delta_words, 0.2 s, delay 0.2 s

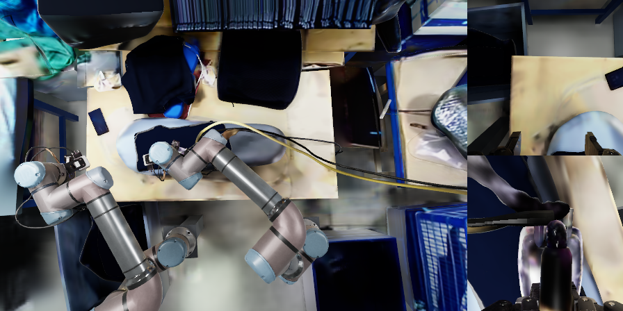R -254 1320 91, -5 100 2, -32 0 -95, 31. L -586 1191 13, 0 100 1, -2 -1 100, 70. Camera 1543, 0 100 7, 100 0 0

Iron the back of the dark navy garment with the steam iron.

R left 37 near 1 tipaway 0 close 31 L right 0 tipaway 0 open 1
